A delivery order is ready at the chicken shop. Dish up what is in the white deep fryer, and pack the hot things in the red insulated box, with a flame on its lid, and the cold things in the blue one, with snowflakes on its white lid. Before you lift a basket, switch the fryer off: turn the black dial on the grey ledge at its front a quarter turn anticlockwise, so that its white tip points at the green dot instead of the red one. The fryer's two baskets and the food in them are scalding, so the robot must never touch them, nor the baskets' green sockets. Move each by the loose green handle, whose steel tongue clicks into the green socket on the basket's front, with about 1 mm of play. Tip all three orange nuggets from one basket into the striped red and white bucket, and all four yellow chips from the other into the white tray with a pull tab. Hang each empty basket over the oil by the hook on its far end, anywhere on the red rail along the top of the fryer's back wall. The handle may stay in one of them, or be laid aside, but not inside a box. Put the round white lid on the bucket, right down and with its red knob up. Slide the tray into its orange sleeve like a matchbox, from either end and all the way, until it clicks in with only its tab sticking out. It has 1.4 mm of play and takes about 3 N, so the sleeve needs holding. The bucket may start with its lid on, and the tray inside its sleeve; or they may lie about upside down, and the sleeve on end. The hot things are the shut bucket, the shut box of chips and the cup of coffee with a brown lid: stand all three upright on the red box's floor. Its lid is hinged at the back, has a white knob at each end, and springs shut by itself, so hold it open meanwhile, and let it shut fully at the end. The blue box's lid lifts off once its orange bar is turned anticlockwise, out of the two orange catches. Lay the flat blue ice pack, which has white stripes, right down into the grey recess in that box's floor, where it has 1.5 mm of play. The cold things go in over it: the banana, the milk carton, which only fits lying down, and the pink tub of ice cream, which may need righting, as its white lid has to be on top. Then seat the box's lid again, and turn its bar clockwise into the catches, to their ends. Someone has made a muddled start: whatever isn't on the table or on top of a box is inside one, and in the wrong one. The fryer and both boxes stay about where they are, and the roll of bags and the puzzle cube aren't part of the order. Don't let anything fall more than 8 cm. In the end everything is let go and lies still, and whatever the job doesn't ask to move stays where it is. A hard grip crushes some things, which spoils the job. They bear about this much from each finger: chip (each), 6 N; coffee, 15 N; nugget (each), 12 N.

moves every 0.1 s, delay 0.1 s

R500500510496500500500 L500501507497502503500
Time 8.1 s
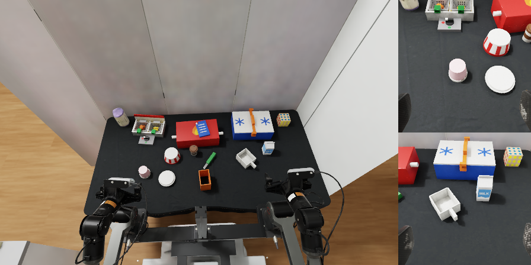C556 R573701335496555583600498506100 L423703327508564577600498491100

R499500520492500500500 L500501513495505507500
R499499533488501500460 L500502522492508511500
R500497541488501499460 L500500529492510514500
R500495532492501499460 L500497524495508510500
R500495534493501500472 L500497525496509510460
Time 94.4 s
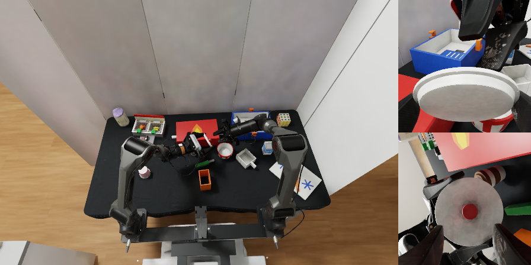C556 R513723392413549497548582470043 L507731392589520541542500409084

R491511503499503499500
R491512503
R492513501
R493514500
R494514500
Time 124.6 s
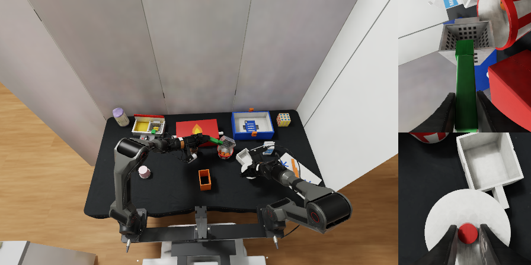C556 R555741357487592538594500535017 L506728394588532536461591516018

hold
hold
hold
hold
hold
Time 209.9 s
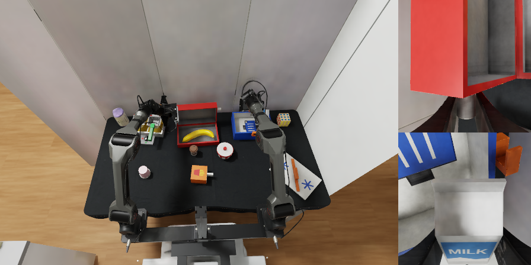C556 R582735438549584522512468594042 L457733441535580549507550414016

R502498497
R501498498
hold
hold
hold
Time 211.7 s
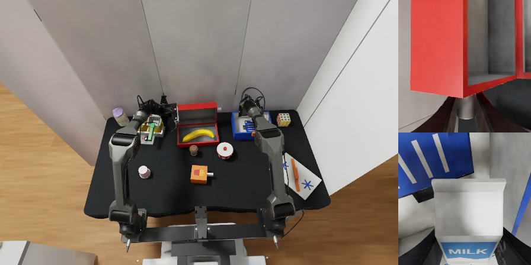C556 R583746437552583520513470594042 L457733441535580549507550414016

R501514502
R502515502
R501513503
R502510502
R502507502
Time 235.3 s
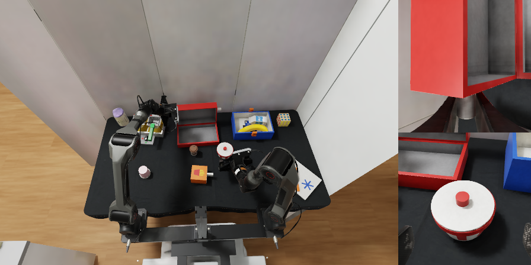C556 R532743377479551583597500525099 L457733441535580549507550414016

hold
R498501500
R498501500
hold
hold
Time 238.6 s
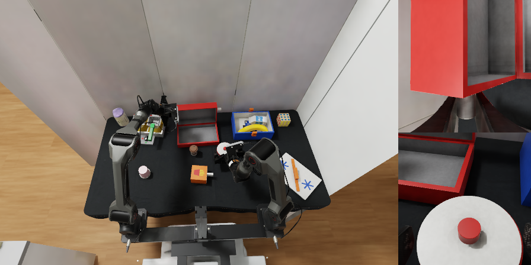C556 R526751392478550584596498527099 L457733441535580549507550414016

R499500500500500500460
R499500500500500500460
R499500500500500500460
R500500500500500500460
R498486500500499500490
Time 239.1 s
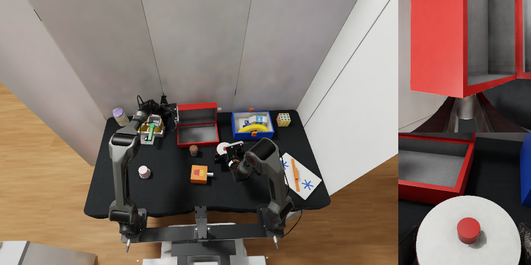C556 R526751392478550584596498527088 L457733441535580549507550414016

R496472501500498501490
R487465505500495503490
R480462510501492504490
R474467515502490505490
R468470517502487505490
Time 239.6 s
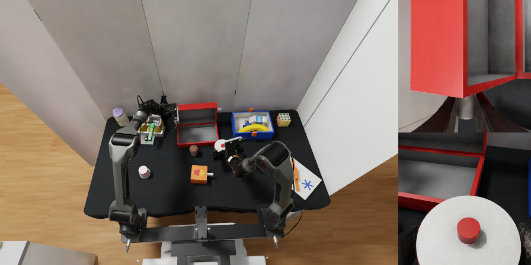C556 R521742393470552580594503534088 L457733441535580549507550414016

R465475520502486504490
R464477522502487504490
R464479523502487503490
R463483524501487503490
R465487523501487502490
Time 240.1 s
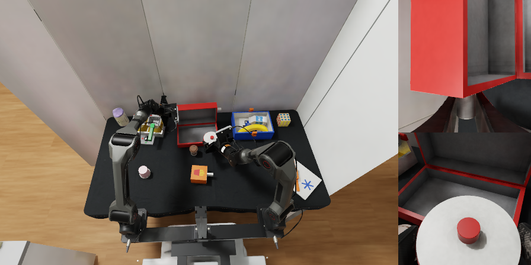C556 R507735400454551573587507549088 L457733441535580549507550414016

R465490523501488501490
R464491524502488500490
R463491526503488499490
R473491519503491500490
R474493519503492500490
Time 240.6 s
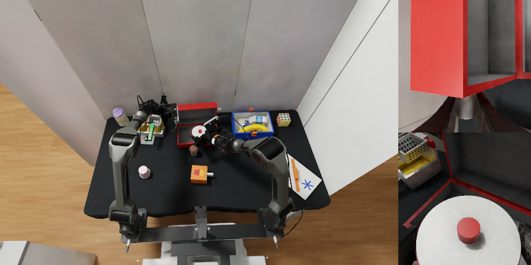C556 R492735409443551564577507564088 L457733441535580549507550414016

R472496521504492499490
R470497522504492499490
R473496518504493499490
R478497514504495499490
R482498512503496500490
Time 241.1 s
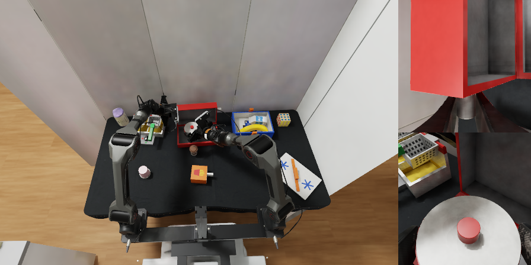C556 R481737417438552559570502571088 L457733441535580549507550414016

R484499509503496500490
R485497507503497501490
R486496505503497501490
R487494504503497501490
R487494504503497501490
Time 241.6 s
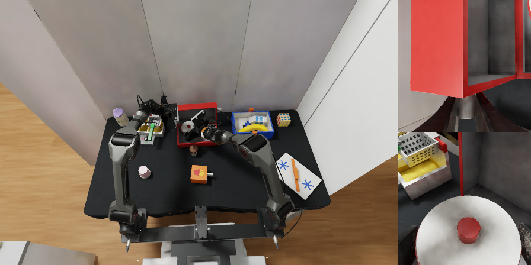C556 R478741421437552558568500573088 L457733441535580549507550414016

R488494504503497501490
R488494503503498501490
R490492502503498502490
R492490501503498502490
R493489500502499502490
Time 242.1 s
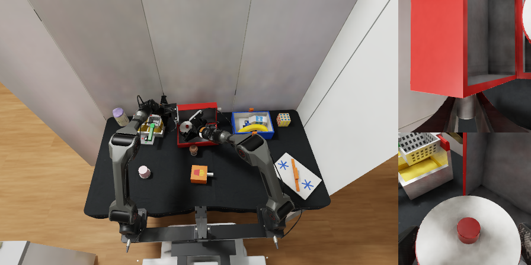C556 R476742422437553557567499574088 L457733441535580549507550414016

R493488500502499502490
R494488500502499503490
R494488500502499503490
R494489500502499502490
R495490500502499502490
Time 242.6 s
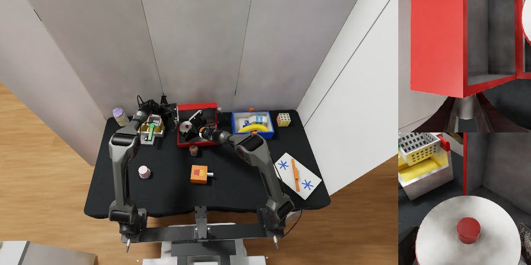C556 R475742422437553557567499574088 L457733441535580549507550414016

R496492500
R498494500
R500496501
R500498501
hold
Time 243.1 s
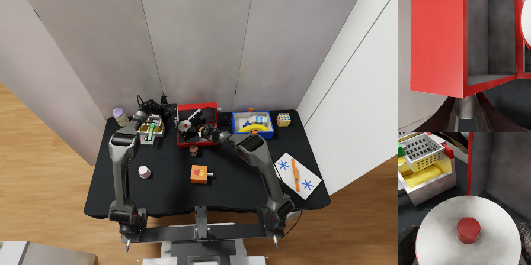C556 R474740422436551557566499575088 L457733441535580549507550414016

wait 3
R501506499
R502511497
R502517497
R502523497
R503526497
R503522497
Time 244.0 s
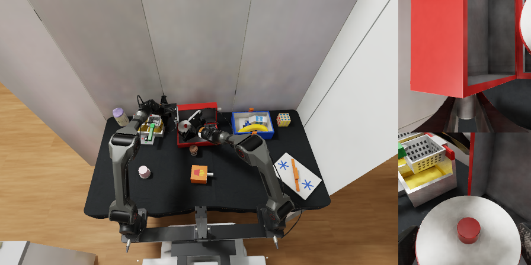C556 R473741422435549558566499575088 L457733441535580549507550414016

R503519498
R502518498
R502517498
R503518498
R503518499
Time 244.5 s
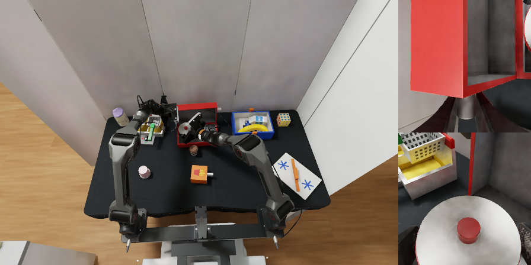C556 R473746421435549558566499575088 L457733441535580549507550414016

R503516498
R503513498
R503510499
R503509499
R503509498
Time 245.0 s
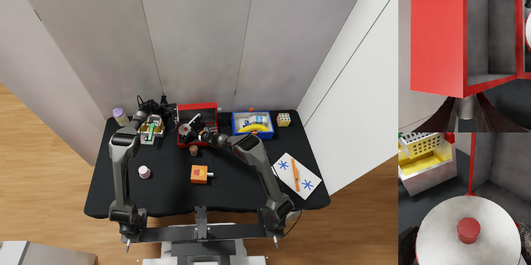C556 R473748421435549558566499575088 L457733441535580549507550414016

R503510498
R503508499
R502507499
R502504499
hold
hold
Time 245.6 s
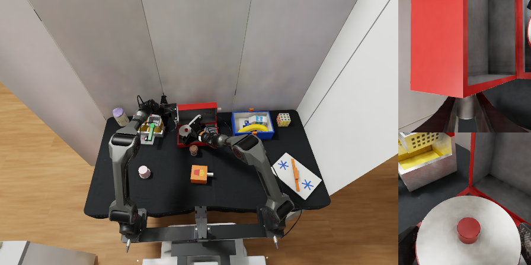C556 R474750421435550557566499575088 L457733441535580549507550414016

hold
R501501500500500499514
R501501500501500500513
R501501500500500500511
hold
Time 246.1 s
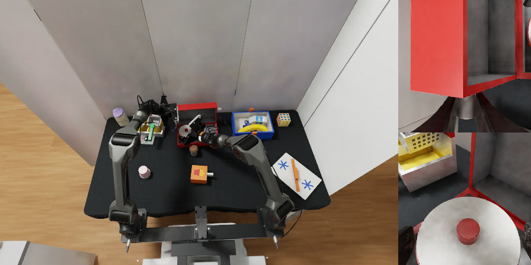C556 R474749421435549558566499575099 L457733441535580549507550414016

R501502499
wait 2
R509495491
R518489483
R523482477500501498500
R524477476500501498500
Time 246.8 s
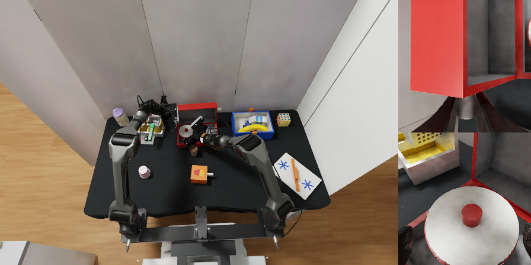C556 R477749416435552556565499576099 L457733441535580549507550414016

R522476473497503494500
R519478469494504491500
R515484473493504490500
R510488467490503488470
R509490465488502486470
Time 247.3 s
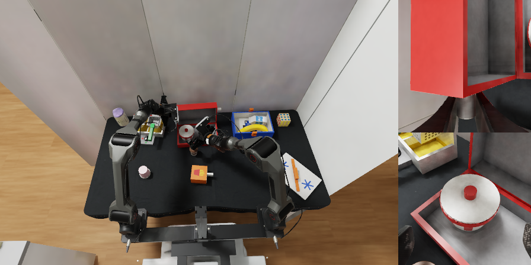C556 R486738406443560557569497572093 L457733441535580549507550414016

R508493469489502488483
R507496472489501489500
R505497475490501491500
R504497477490500492500
R501495481492500494500
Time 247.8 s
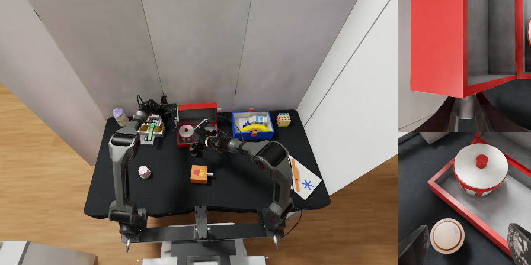C556 R490736395456576548571496571070 L457733441535580549507550414016

R500495488495499496500
R498497490495500497500
R497499491495499497500
R496500491495499497500
R496501490495499496500
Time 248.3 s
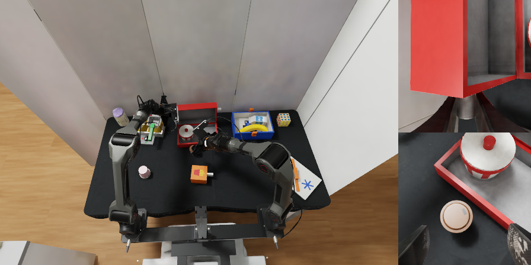C556 R491736390461582541571498571070 L457733441535580549507550414016

R496502490495499496500
R496502491495499497500
R497502495496499498500
R497502497
R497502498
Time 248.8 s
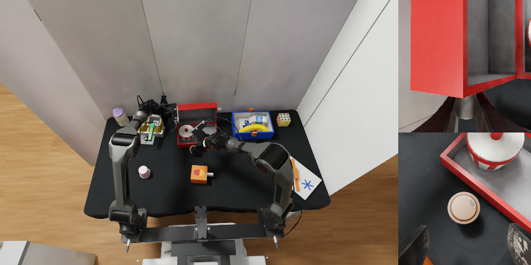C556 R491735387464586537571499571070 L457733441535580549507550414016

R497502499
R497502499
R498502499
R498501499
hold
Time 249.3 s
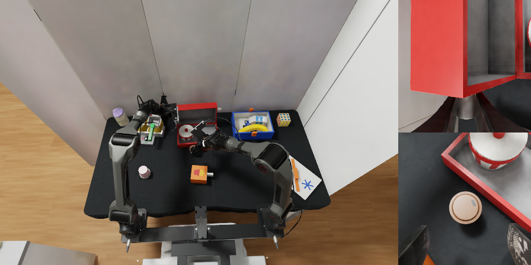C556 R491736387464586536570499571070 L457733441535580549507550414016

hold
hold
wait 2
R496512504
R492522508
R492521508
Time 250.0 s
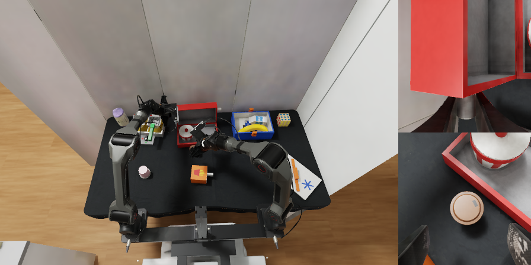C556 R490738387465587535570499572070 L457733441535580549507550414016

R491518509
R491513510
R491512511502500502500
R492511510
R494508508
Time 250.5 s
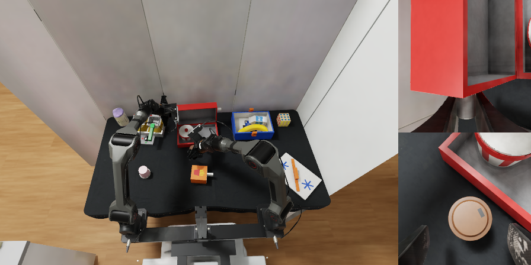C556 R487747389465587534570500572070 L457733441535580549507550414016

R496505508
R496504507
R496504508
R496505508
R497505508
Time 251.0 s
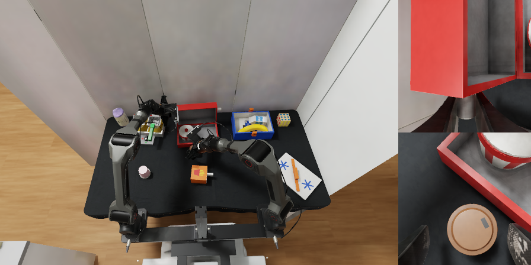C556 R485750391465587534570500572070 L457733441535580549507550414016

R498502506
R499500505
R500498505
R500498505
R500498505
R500498505
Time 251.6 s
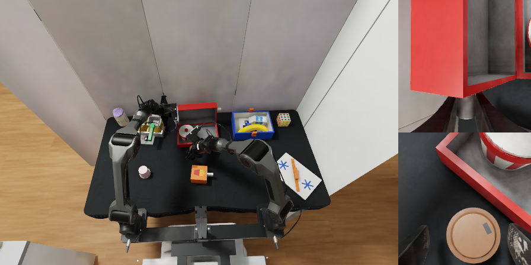C556 R484752391465587534569500572070 L457733441535580549507550414016

R500498504
R500499502
R500499501501500500495
R500499501501500500495
R501500500500500500495
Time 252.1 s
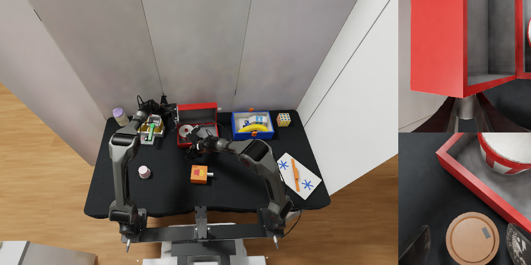C556 R484751392464586535569499572067 L457733441535580549507550414016

R501500500500500500495
R500500499500500500495
R500500499500500500495
R500500499500500500495
R501500499500500500495
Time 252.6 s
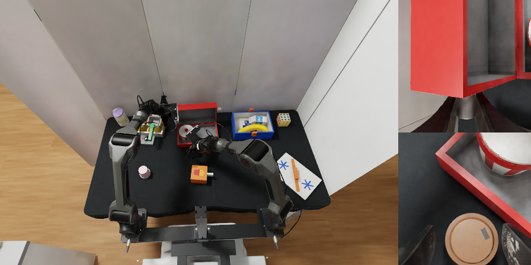C556 R484751392464586536569499572057 L457733441535580549507550414016

R501501500500500500495
R501501499500500500495
R501500499499500500495
R501501499499500500495
R500500499499500500495
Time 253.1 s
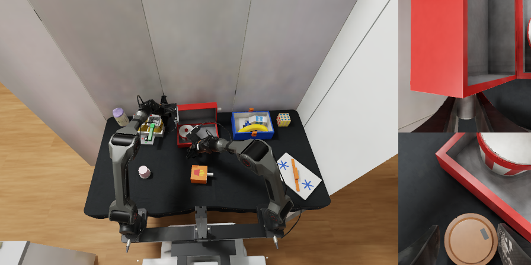C556 R484751392464586536569499572049 L457733441535580549507550414016

R500500500500501500495
hold
hold
hold
hold
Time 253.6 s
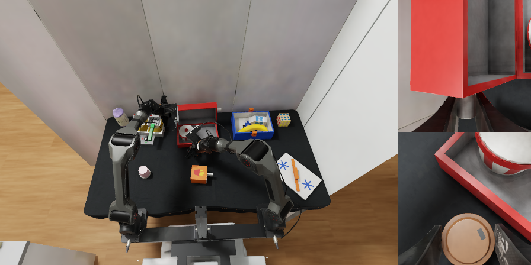C556 R484751392464586536570500571045 L457733441535580549507550414016

hold
hold
hold
hold
hold
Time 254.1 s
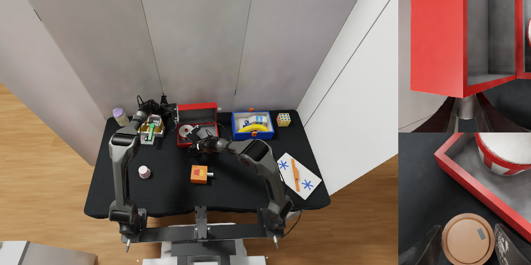C556 R484751392464586536570499572045 L457733441535580549507550414016

hold
R501488500
R501476500
R503469503499500500500
R502465509
R502468515500499501500
R505472519
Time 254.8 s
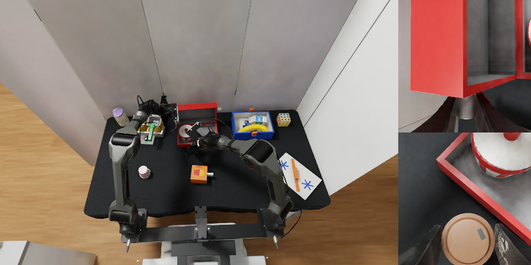C556 R485743393465587534569499572045 L457733441535580549507550414016

R506477523500498500500
R507480525
R506486526501498501500
R505493524500498501500
R503497518
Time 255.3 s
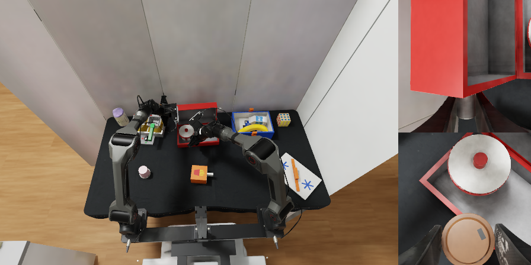C556 R488737403465587534568499573045 L457733441535580549507550414016

R502500515500498501500
R501501513
R500501513501498502500
R499500512
R499499511502499502500
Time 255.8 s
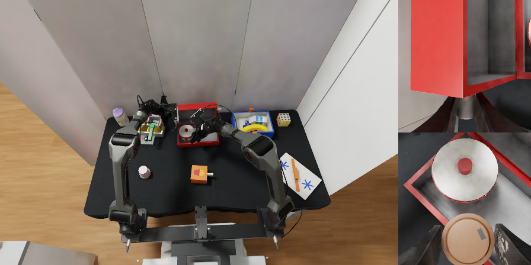C556 R490739408465588533566499575045 L457733441535580549507550414016

R499499511
R499499511
R498497511502499502500
R497496509502499502500
R497495506
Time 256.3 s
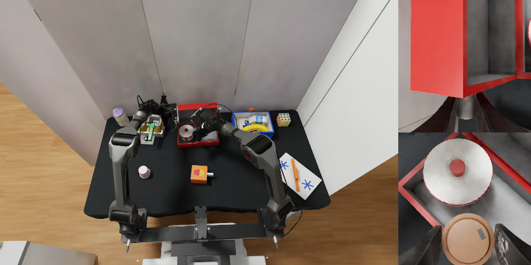C556 R490740410464588532565499576045 L457733441535580549507550414016

R497495505
R497495504
R497495504
R498496504
R499497503
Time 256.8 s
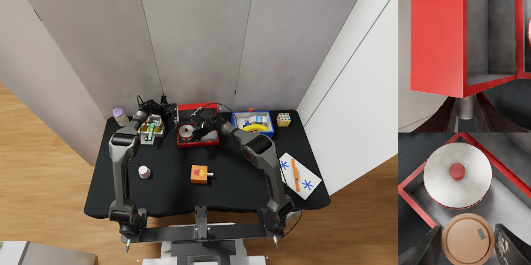C556 R489740411463587533565499576045 L457733441535580549507550414016

R499498502
hold
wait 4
R501507501
R503514502
R503519502
